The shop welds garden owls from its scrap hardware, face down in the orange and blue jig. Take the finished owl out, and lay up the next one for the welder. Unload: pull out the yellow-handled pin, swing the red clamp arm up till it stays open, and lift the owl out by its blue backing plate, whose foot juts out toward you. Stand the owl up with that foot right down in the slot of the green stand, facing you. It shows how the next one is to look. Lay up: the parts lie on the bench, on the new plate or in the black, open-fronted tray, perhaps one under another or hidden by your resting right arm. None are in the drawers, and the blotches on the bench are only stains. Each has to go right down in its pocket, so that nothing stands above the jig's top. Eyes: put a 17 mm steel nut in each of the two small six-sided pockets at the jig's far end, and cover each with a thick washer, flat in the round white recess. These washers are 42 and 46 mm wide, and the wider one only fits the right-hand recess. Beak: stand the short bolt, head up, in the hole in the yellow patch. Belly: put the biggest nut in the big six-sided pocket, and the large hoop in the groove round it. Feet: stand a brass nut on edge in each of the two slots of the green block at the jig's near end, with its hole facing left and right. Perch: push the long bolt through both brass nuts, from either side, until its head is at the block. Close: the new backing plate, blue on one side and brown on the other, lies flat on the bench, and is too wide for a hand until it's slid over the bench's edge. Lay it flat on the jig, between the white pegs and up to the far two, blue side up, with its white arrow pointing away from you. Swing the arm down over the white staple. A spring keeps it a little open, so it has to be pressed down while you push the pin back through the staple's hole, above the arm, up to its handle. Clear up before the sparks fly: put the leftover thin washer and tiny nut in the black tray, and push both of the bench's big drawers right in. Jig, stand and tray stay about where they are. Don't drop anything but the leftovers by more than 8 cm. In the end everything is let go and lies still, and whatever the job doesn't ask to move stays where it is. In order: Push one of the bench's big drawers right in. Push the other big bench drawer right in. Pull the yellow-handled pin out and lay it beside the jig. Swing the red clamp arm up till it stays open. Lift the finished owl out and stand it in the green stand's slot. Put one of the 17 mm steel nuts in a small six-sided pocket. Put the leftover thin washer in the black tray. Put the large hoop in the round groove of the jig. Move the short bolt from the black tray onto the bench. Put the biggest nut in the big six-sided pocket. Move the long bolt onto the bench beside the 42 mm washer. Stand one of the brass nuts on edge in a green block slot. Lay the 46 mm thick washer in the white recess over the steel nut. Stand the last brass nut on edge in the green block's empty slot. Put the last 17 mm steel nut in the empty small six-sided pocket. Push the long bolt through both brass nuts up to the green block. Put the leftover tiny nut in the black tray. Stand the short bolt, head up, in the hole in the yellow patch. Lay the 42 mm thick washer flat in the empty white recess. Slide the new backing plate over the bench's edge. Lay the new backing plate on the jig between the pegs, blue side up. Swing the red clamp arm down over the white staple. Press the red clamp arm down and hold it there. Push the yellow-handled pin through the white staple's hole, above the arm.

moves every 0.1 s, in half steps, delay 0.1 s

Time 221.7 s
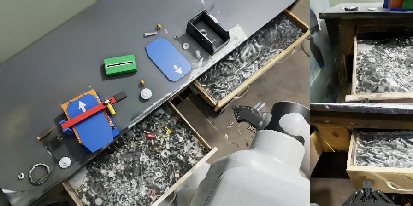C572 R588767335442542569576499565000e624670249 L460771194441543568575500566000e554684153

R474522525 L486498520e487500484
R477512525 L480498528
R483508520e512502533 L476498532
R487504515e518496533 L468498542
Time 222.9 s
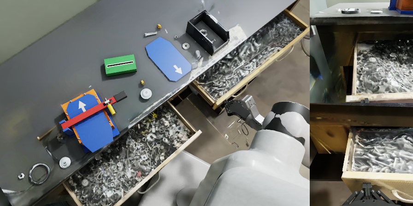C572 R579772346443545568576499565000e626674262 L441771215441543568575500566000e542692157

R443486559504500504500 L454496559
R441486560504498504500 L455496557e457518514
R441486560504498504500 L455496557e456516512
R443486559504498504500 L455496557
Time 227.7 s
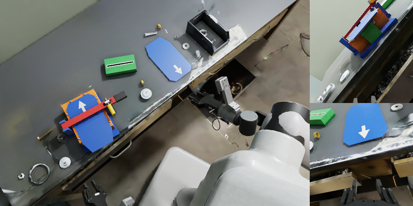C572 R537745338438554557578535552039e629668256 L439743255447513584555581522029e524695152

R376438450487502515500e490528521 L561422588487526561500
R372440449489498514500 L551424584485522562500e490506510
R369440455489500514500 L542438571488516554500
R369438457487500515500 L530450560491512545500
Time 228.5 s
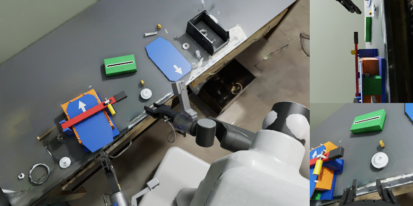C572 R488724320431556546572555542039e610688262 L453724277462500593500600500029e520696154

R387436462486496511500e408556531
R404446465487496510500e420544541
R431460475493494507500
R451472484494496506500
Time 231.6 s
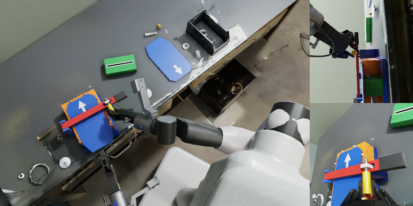C572 R458719315426555538567564538016e586701279 L453724277462500593500600500029e520696154

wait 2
R510500485
R519500468
R527502454
R529502447e534492495
R530504457511482492490e538488527
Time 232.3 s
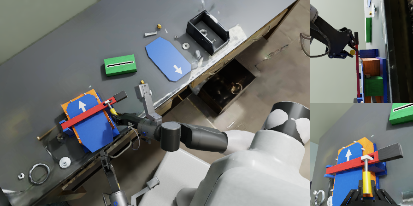C572 R462717308425554539566565537016e591699280 L453724277462500593500600500029e520696154

R531510469524468482490
R535502502534460481490
R539500520540454478490
R553504549541452476490
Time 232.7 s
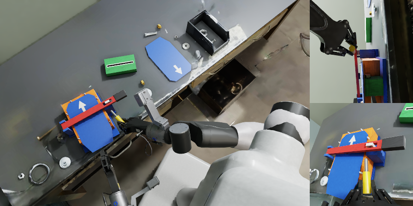C572 R469718306423557530559544568016e600693292 L453724277462500593500600500029e520696154

R560506562538450476490
R557524564539450474490
R549538556537450469490
R533556543533456471490
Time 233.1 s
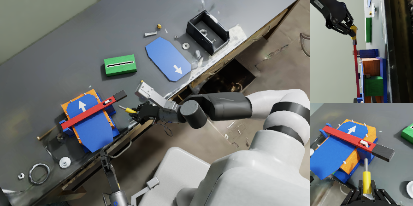C572 R480722316425565516533515593016e608680313 L453724277462500593500600500029e520696154

R518560533529462475490
R510564516516478485490e487488524
R504558510506494494490e492510497
R503548500
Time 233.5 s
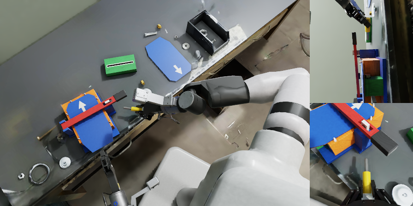C572 R482733320430570513517499599016e607674323 L453724277462500593500600500029e520696154

R503536500
R500518500
R501508501
hold
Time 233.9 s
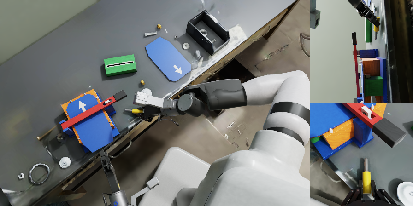C572 R482737320431571513517499599016e607675322 L453724277462500593500600500029e520696154

hold
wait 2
R501502501500500500517
R500502500500500500517
R500502500500500500514
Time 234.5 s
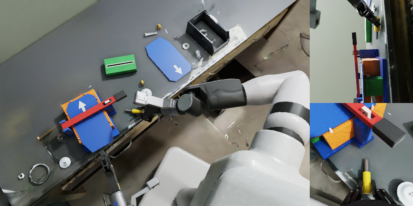C572 R482738320430571512517499599028e607675322 L453724277462500593500600500029e520696154

hold
hold
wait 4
R500476500
R500450500
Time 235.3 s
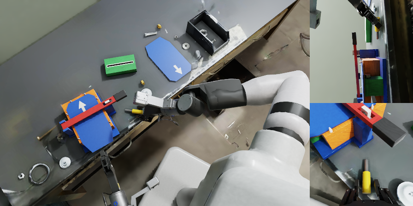C572 R482737320431571512517500599031e606673323 L453724277462500593500600500029e520696154

R500420508486484491500
R501406513469468480500
R487398541487458481500
R477408548503452486500
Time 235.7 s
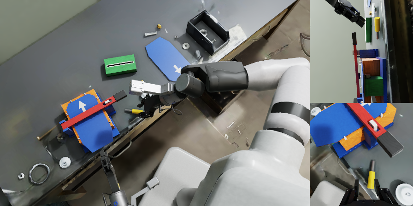C572 R483721319440579486497515599031e602665332 L453724277462500593500600500029e520696154

R467432546516452490500
R456444549526454495500
R451466542524458493500
R446478545521462496500
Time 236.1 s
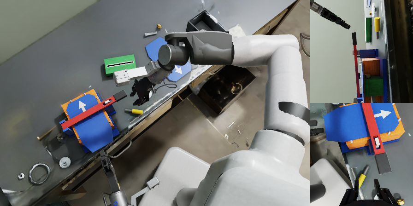C572 R477713327454586478463504593031e588656343 L453724277462500593500600500029e520696154

R451490536513472496500
R463498531506482494500
R477498517503492497500
R490496507
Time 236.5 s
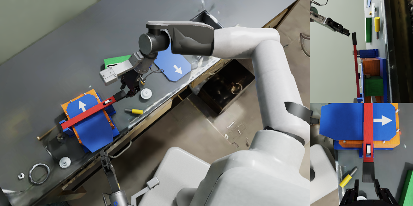C572 R470712333460589477450500586031e577654346 L453724277462500593500600500029e520696154

hold
hold
hold
R493514496500500500519
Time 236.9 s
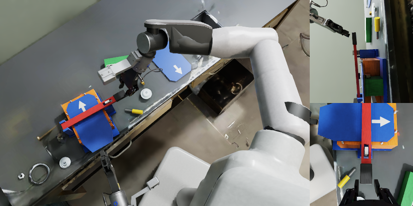C572 R470712333460589477450500586031e576655346 L453724277462500593500600500029e520696154

R487528493500502500519
R486538489500502500512
R486538489
R489530491
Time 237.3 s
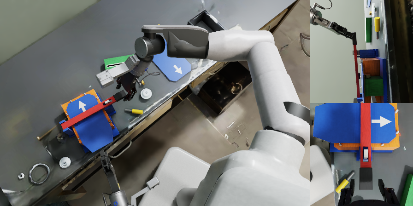C572 R467718331460589478450499587049e574657345 L453724277462500593500600500029e520696154

R490524493
R496514496
R500506497
hold
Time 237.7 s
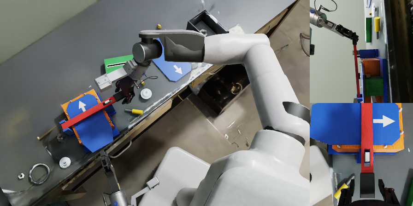C572 R466721330460589478450500587049e572659344 L453724277462500593500600500029e520696154

hold
hold
R500500500500500500473
R500500500500500500473
R500500500500500500483
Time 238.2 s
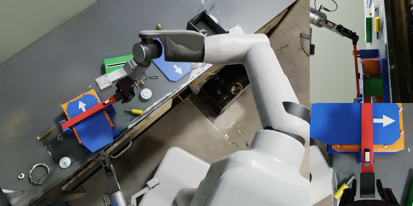C572 R466721330460589478450499587028e572659344 L453724277462500593500600500029e520696154

R500500500500500500495
R500500500500500500495
R500500500500500500495
R500500500500500500505
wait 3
R497478497499500501500
R494458497497500503500
R487426493496498507500
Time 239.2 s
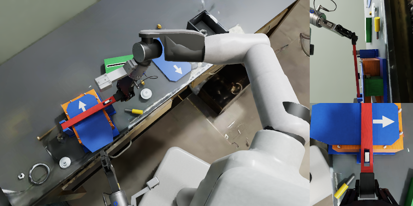C572 R466718330460589477451500587028e572658344 L453724277462500593500600500029e520696154

R482406490494498511500
R470394484494500514500
R463392480496500513500
R452394474493498515500
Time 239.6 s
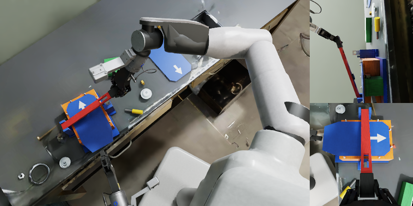C572 R461699328454585474451500587028e570655346 L453724277462500593500600500029e520696154

R445396470490498518500
R438406465490500518500
R433410462490500521500
R427420457490498521500
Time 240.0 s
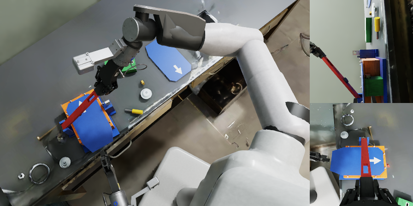C572 R450680321444576468451500587028e562655345 L453724277462500593500600500029e520696154

R423428455488500520500
R417438452488500520500
R414446449488500520500
R412458447488500520500
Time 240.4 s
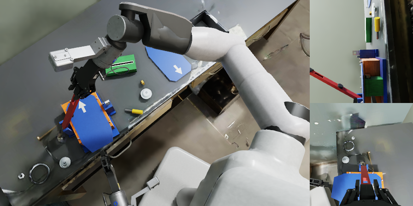C572 R434667312434565462451500587028e550658341 L453724277462500593500600500029e520696154

R409466447488500520500
R409480447488500517500
R410488445490500515500
R421500454493500513500
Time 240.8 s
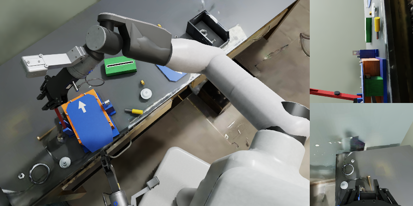C572 R415661301425552458450499587028e537661334 L453724277462500593500600500029e520696154

R434508461494500508500
R452512471496500504500
R465512478
R482512487
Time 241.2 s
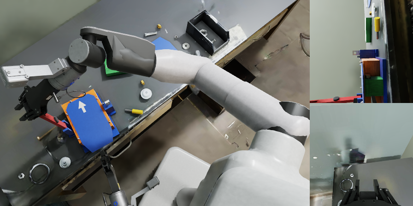C572 R404661295423546456450500587028e530662328 L453724277462500593500600500029e520696154

R493510496
R500510500
R500510500
R501510499
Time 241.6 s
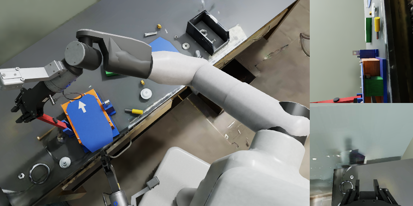C572 R403661294423546456450500587028e528662327 L453724277462500593500600500029e520696155

R501510499
R500508500
R500508500
R501508499500500500523 L496500516
R503508500500500500523 L491500534
R501504501500500500516 L488498539
R499496501 L488498537
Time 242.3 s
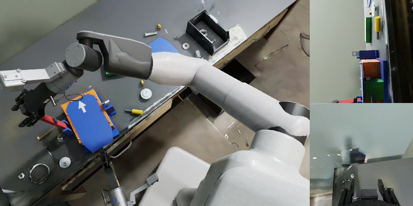C572 R404663294423547456450500587049e529662327 L452724282463500593500600500029e518697158

R520484512 L490500530
R541474525 L491500525
R570458543493498499500 L494500514
R591450553489498497500 L499500507
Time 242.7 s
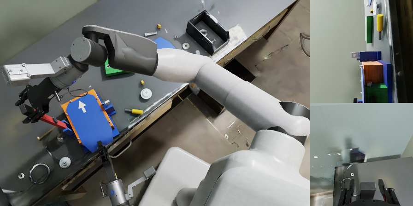C572 R412658298424546454449502586049e535662331 L450724287462500593500600500029e517699162

R608466562472494494500
R620486557455486491500
R622520559442488487500
R624536555438490485500
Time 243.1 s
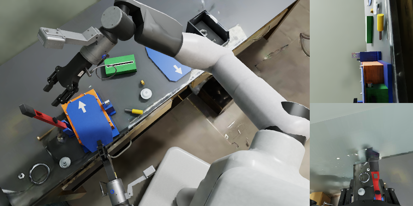C572 R435653307432533435442530576049e552665337 L450724287462500593500600500029e516699163

R625552548437496484500
R623554542438502482500
R610552530446504482500
R596548524455506482500
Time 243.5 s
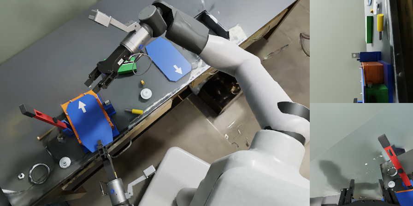C572 R459661315435508424446565554049e573672336 L450724287462500593500600500029e516699163

R571536515469506485500
R549528510479506487500e564490494
R525512503489502494500e537486503
R508512500
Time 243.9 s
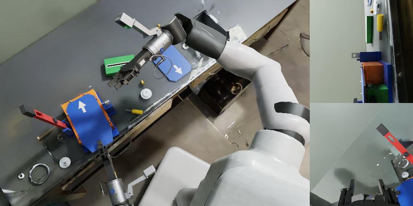C572 R470665318433501426453577543049e585674333 L450724287462500593500600500029e516699163

hold
hold
hold
hold
L500500500500500500471
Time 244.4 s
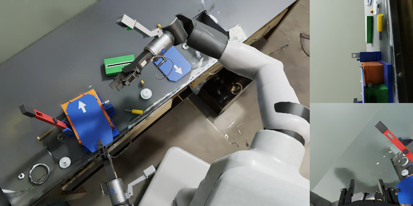C572 R470666317433501426453577543049e586673334 L450724287462500593500600500029e516699163

L500500500500500500471
L500500500500500500482
hold
hold
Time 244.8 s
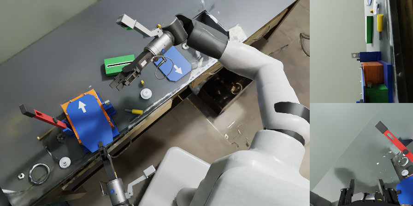C572 R470666317433500426453577543049e586673334 L450724287462500593500600500004e517699162

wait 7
L500484500
L500468500
L500456497
L500452497
L499450496
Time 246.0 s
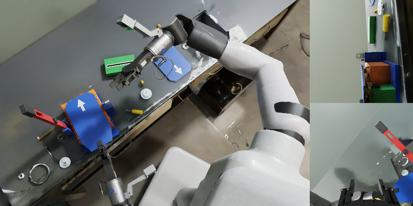C572 R470666317433500426453577543049e586673334 L450718287463501593500600499004e517698161

L497448497
L499436496507502493497
L500426497510504485497
L500436492517510466497
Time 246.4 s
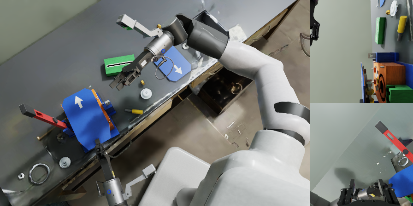C572 R470666317433500426453577543049e586673334 L450707287464501593507600502004e518698159

L502450484525518451497
L499472479525520448497
L499480479525520448497
L499486479523520444497
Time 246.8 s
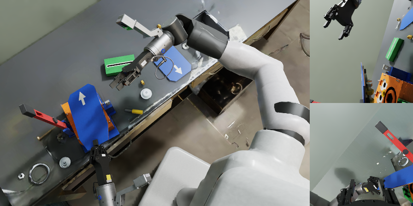C572 R470666317433500426453577543049e586673334 L452700284477495597547587516004e517697158

L499488479523520444497
L499490479522522445497
L499492479520524447497
L502492479520524447497
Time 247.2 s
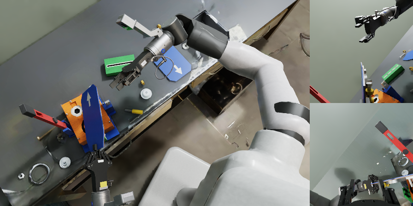C572 R470666317433500426453577543049e586673334 L453698280489485598581556517004e513697157

L504494482519524445497
L504494482518524444497
L504494482518526444497e489500503
L507492482518526444497e496502507
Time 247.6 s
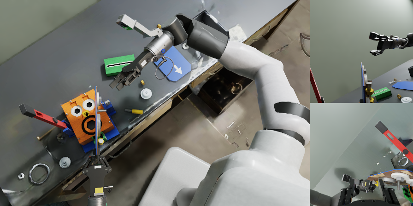C572 R470666317433500426453577543049e586673334 L455696276499474597599514505004e508696155

L503488480518524444497
L504486482516524442497
L506488483515524444497
L509484483515524444497
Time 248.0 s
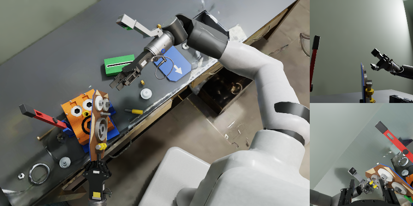C572 R470666317433500426453577543049e586673334 L455693272502461592595471486004e508696156

L512484483513524439497
L514482483512524441497
L516478482512524444497
L513478485510520451497
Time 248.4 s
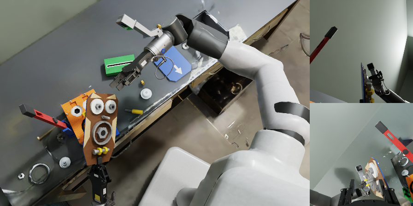C572 R470666317433500426453577543049e586673334 L457690269499453588569436467004e510695154

L511480486508516456497
L507486490505512470497
L506490492503508480497
L500492494502502490497
